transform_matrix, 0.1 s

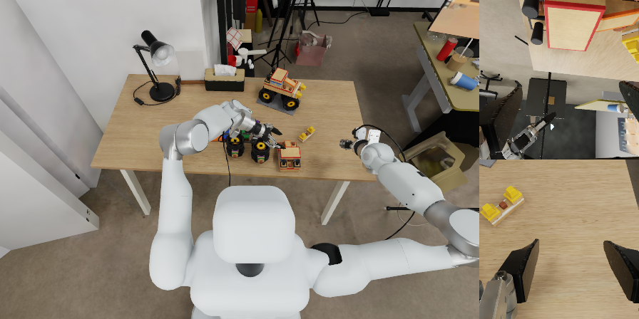R 582 -442 181, 70 -4 -71, -6 -100 0, 61. L 593 -156 167, 0 -82 -57, 99 10 -14, 83. Camera -171 20 1177, 55 2 -84, 2 -100 -1
right matrix: 0.709 -0.063 0.703 0.582 -0.046 -0.998 -0.043 -0.442 0.704 -0.002 -0.710 0.181; gripper: 0.061
left matrix: -0.168 0.986 0.004 0.593 0.566 0.099 -0.819 -0.156 -0.807 -0.135 -0.574 0.167; gripper: 0.083

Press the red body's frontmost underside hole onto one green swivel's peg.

right matrix: 0.708 -0.062 0.704 0.582 -0.046 -0.998 -0.042 -0.442 0.705 -0.002 -0.709 0.181
left matrix: -0.057 0.998 0.015 0.593 0.663 0.049 -0.747 -0.158 -0.747 -0.033 -0.664 0.156; gripper: 0.085
